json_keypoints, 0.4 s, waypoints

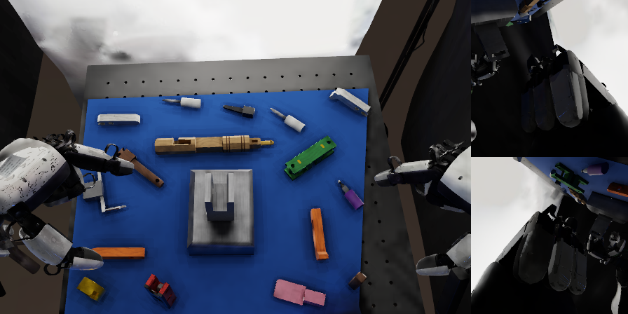R 388 -212 79, -21 88 -43, -90 -34 -25, 97, tips 41 137 67, 44 10 77, 27 75 4, 40 74 -11, 54 71 -26. L 396 175 111, -17 -92 -36, 91 -28 30, 94, tips 18 -138 74, 27 -16 80, 13 -73 13, 26 -76 -3, 41 -77 -15. Camera 174 17 684, 46 -1 -89, -2 -100 0
{"right": {"points": [413.7, -316.9, 130.7, 441.1, -191.6, 93.6, 335.2, -231.8, 64.3], "thumb": [40.8, 137.2, 67.0], "index": [44.1, 10.3, 76.5], "middle": [27.2, 74.7, 3.6], "ring": [40.3, 74.4, -10.8], "little": [53.9, 71.1, -25.7]}, "left": {"points": [416.1, 285.1, 154.1, 447.7, 158.8, 127.8, 343.8, 191.2, 94.1], "thumb": [18.5, -137.9, 74.0], "index": [26.9, -16.2, 79.8], "middle": [13.2, -73.0, 13.4], "ring": [26.3, -76.1, -2.6], "little": [41.4, -76.8, -14.6]}}

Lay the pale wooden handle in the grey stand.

{"left": {"points": [431.5, 265.6, 150.5, 466.8, 147.1, 112.2, 375.9, 168.5, 85.4], "thumb": [20.3, -133.7, 74.4], "index": [27.5, -19.8, 79.7]}}
